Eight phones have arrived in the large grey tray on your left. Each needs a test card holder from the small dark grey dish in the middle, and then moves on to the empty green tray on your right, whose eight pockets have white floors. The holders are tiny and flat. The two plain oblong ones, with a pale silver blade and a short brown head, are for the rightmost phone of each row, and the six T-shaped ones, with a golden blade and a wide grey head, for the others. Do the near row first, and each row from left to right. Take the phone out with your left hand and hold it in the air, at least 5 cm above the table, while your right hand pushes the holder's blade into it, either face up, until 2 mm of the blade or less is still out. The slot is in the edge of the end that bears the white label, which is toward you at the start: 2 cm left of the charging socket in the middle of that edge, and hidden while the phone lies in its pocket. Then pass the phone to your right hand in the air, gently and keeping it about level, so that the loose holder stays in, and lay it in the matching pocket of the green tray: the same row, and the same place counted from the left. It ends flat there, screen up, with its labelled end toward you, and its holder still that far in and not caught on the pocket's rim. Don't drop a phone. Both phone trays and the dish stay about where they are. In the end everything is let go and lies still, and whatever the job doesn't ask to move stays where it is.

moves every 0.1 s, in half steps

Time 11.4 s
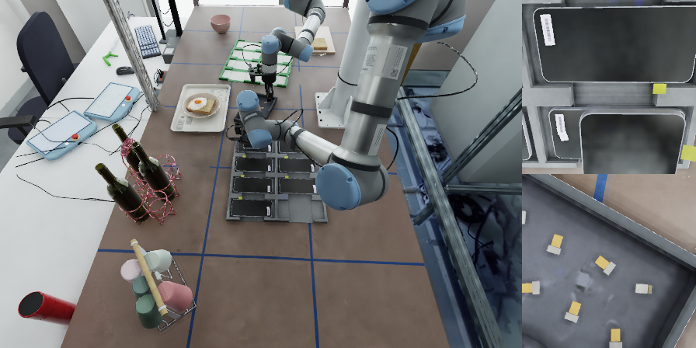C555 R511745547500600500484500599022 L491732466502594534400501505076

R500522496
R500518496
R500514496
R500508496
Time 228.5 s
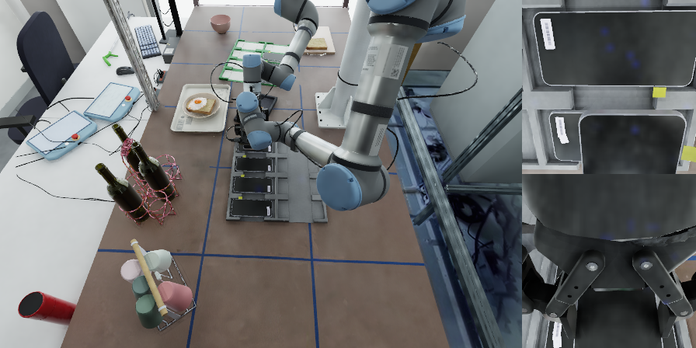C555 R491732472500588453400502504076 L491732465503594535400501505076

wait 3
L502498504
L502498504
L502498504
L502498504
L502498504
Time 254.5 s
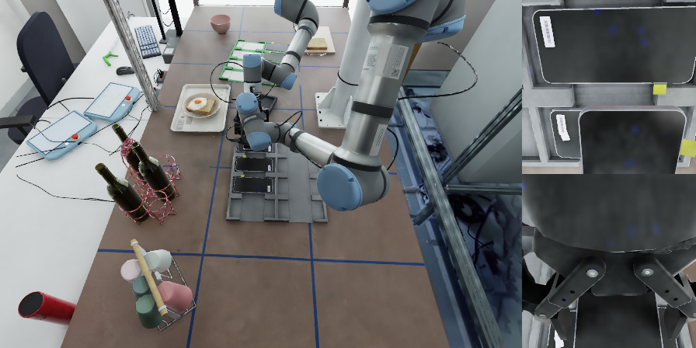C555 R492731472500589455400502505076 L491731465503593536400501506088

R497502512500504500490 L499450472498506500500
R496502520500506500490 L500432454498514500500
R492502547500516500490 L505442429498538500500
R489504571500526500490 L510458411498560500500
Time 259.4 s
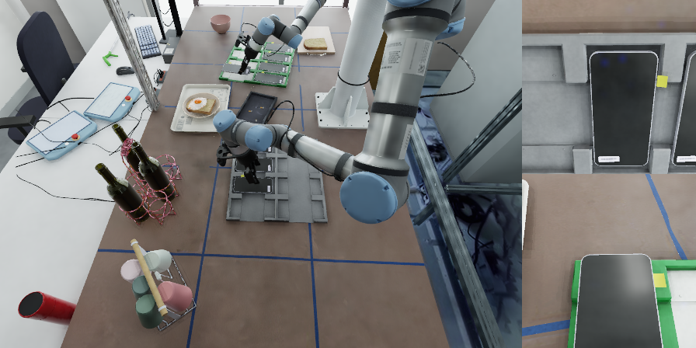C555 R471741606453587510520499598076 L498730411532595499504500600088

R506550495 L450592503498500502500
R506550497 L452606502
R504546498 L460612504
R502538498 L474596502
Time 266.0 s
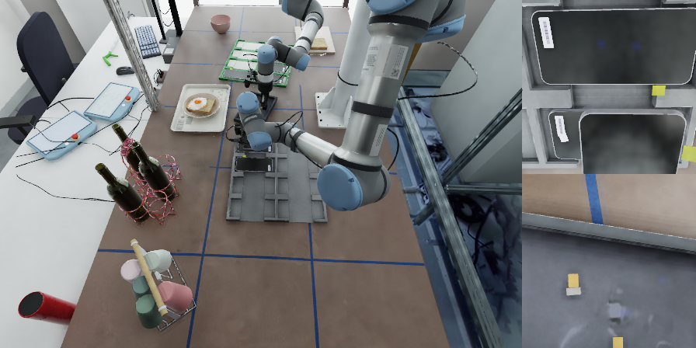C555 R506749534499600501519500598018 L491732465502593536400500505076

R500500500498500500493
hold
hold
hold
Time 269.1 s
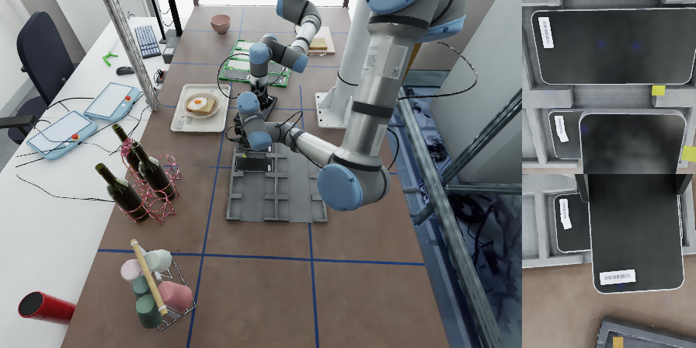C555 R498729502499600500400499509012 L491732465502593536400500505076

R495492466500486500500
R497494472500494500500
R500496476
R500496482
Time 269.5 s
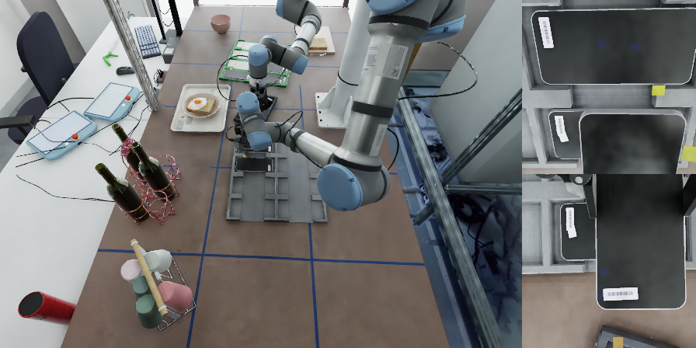C555 R498729499500600500400500505012 L491732465502593536400500505076

R501496486
R499496490
R499498492
R500498496
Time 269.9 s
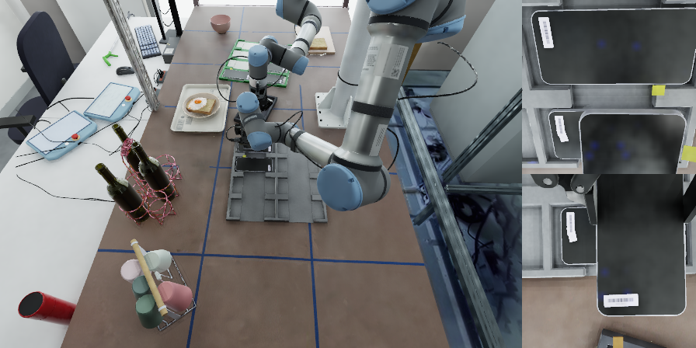C555 R498728497500600500400499505012 L491732465502593536400500505076

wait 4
R500498496
R501494492
R501494488
R501496486
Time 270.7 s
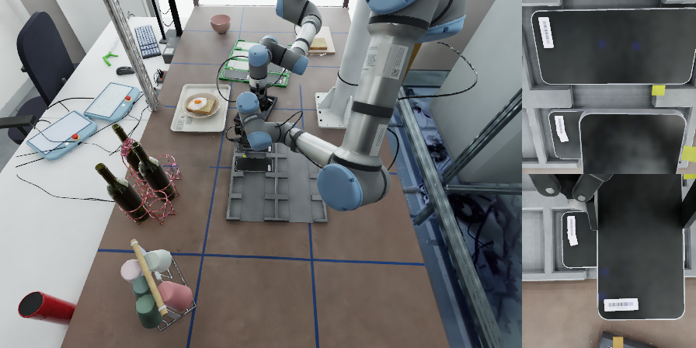C555 R498728496499600500400499505012 L491732465502593536400500505076

R499500490
R499500492
R500500496
hold
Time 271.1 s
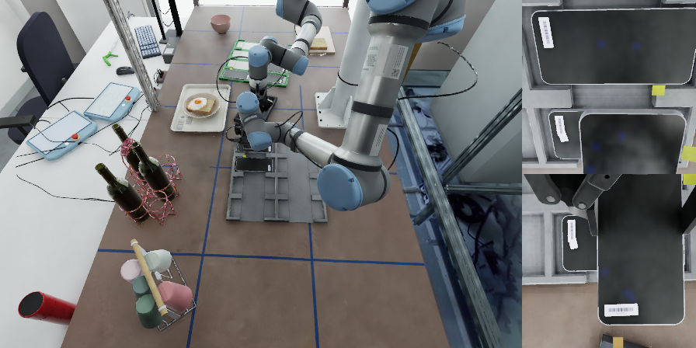C555 R498728495499600500400499505012 L491732465502593536400500505076

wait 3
R500502496
R499502494
R499502490
R499502488
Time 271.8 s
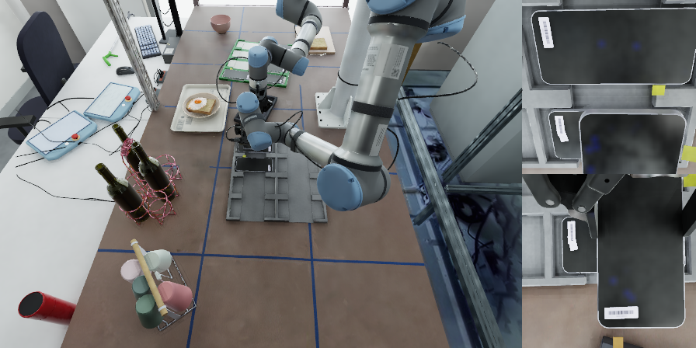C555 R498728495499600500400499505012 L491732465502593536400500505076

R499502488
R499500488
R499500488
R499500488
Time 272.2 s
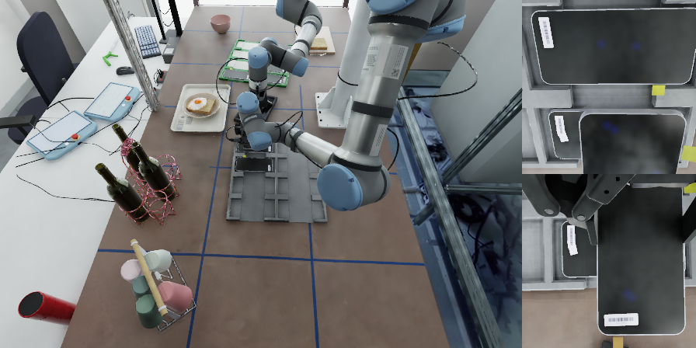C555 R497728493499600500400499505012 L491732465502593536400500505076

R499500490
R499500494
R500500496
hold
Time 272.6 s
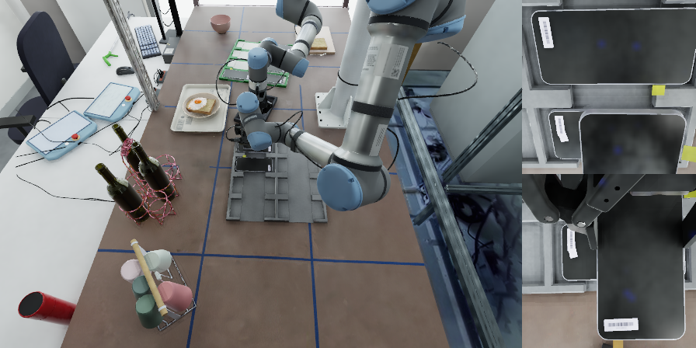C555 R497728492499600500400499505012 L491732465502593536400500505076

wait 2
R499500494
R499500490
R499500486
R501500484
R501500488
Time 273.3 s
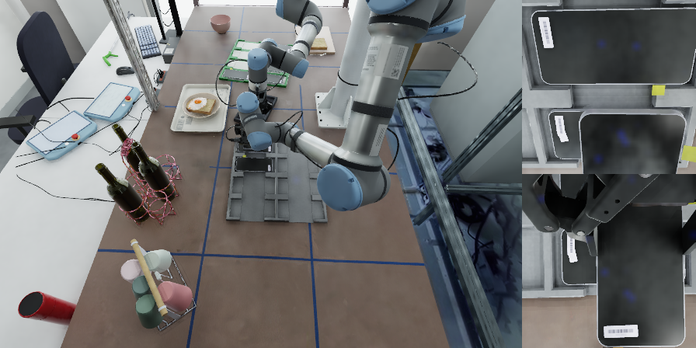C555 R497728491499600500400499505012 L491732465502593536400500505076

R501500492
R500500496
hold
R500500498500500500540
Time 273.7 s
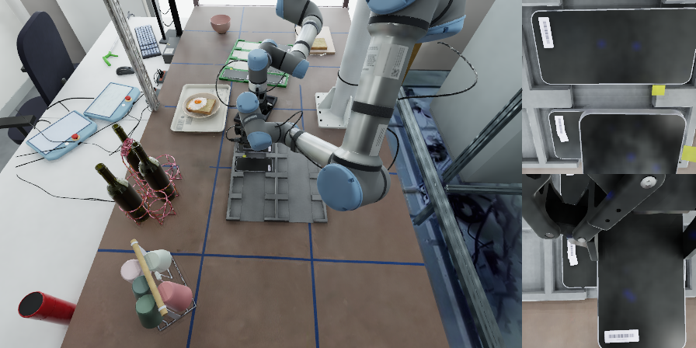C555 R497728490499600500400499505012 L491732465502593536400500505076

R500500500500500500540
R500500500500500500540
R500500502500500500540
R499500510498500500540
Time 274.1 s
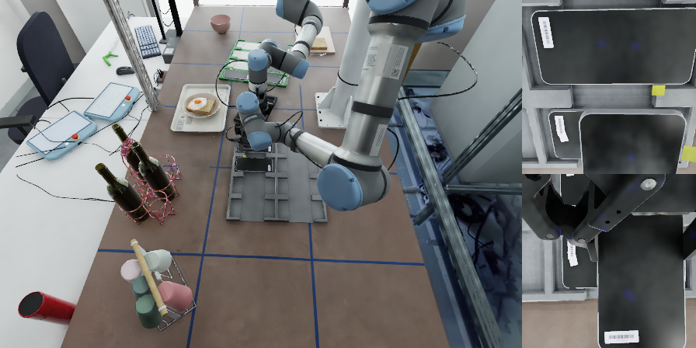C555 R497728490499600500400499505046 L491732465502593536400500505076

R500500518498500500540
R494504521484500501536
R490506521472500503536
R480510518452500502525
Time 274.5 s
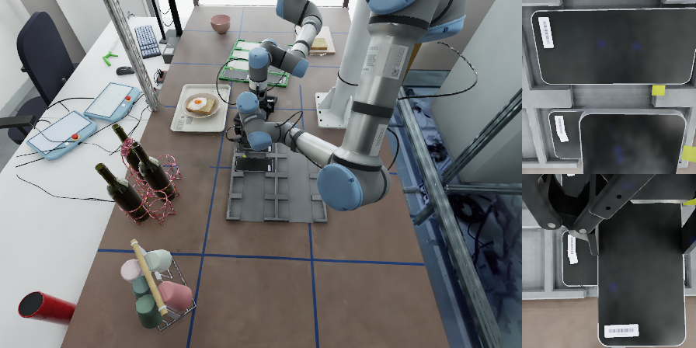C555 R497728491499600495400499504082 L491732465502593536400500505076

R473510515436500504510
R473510513434498504500
R475508512436498504500
R481504512448498503500
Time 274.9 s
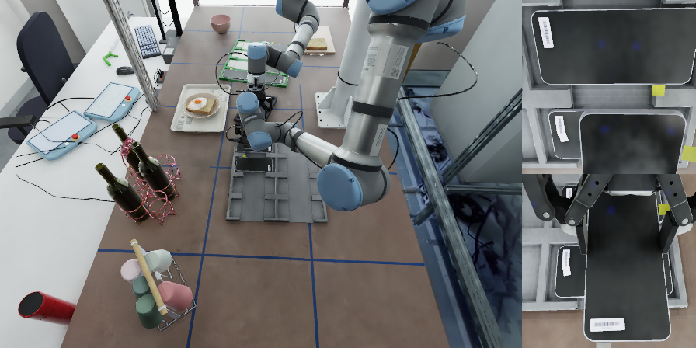C555 R494730492497595469400498505088 L491732465502593536400500505076

R485502509460500502500
R491500509474500500500
R493500507484500499500
R495504509492500499500
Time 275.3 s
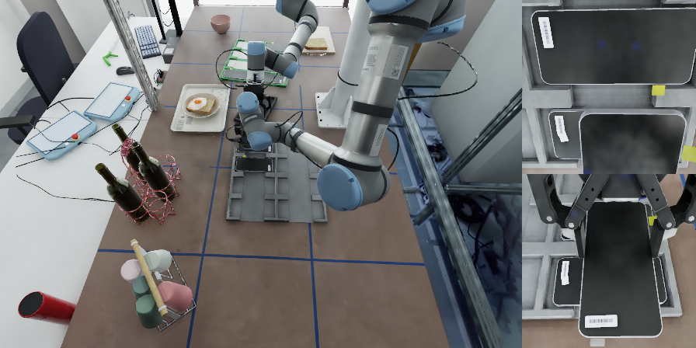C555 R493730492496590457400498504088 L491732465502593536400500505076

R497502506
R497502506
R499502506
R498502504
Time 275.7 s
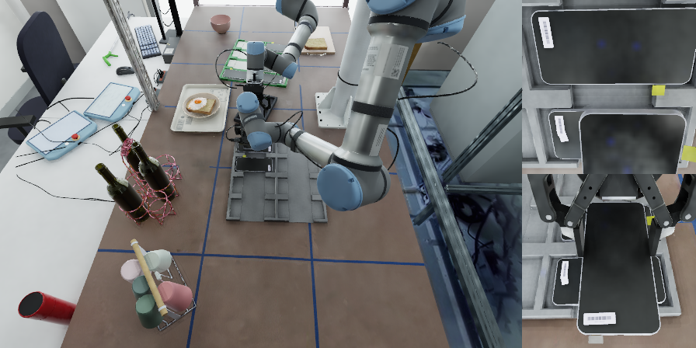C555 R493730493497589455400499504088 L491732465502593536400500505076

hold
hold
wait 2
R501500484
R499500470500500498500
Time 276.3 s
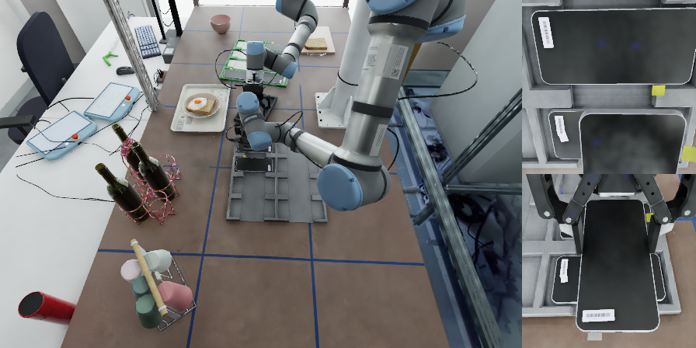C555 R492731493497590456400499505088 L491732465502593536400500505076

R498498432
R496498398
R499498384
R499498380
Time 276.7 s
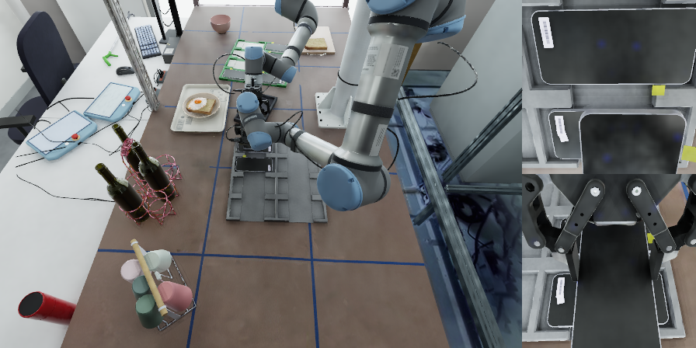C555 R491731484498590456400500505088 L491732465502593536400500505076

R499498400
R501498422
R501498448
R503498466
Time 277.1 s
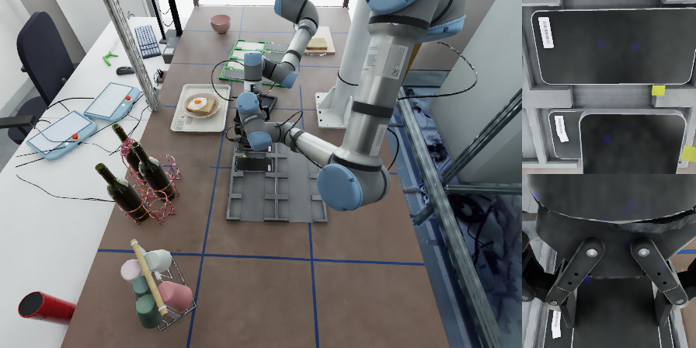C555 R491731475498590456400500505088 L491732465502593536400500505076

R502498480
R503498486
R503498490500500498460
R503496492500500498460
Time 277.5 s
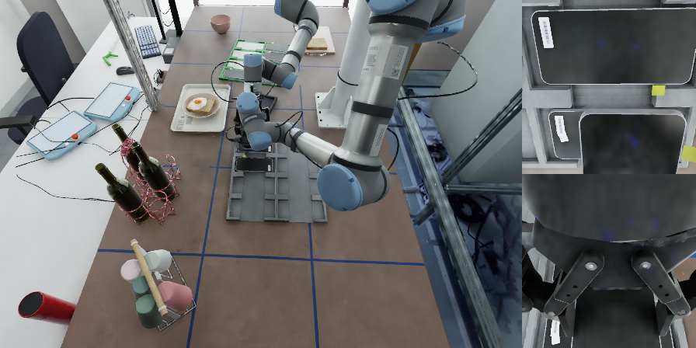C555 R491731473498590456400500505088 L491732465502593536400500505076

R503496494500500498460
R504498496
R502498498500500500460
R502498498500500500460
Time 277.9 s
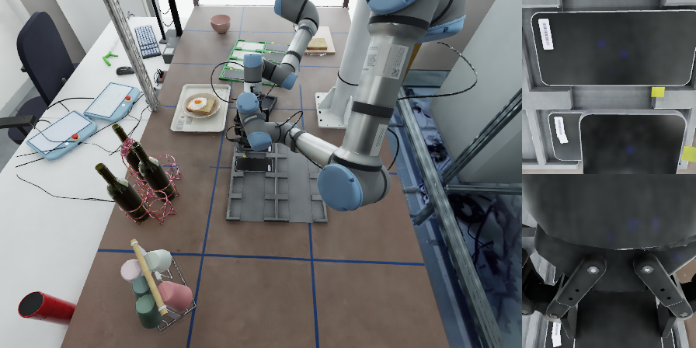C555 R491731472498590456400501505076 L491732465502593536400500505076

R502498500500500500460
hold
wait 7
L500500504500500500514
L500498504500500500512
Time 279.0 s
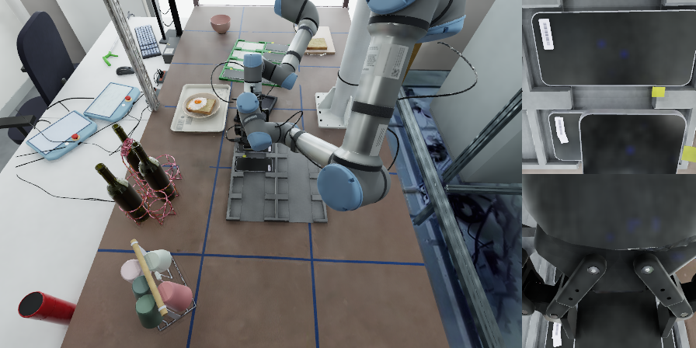C555 R491731472499590456400501505076 L491732465502593536400500505076

L500498502500500500512
L500498502500500500512
L500486498500500500510
L499472492
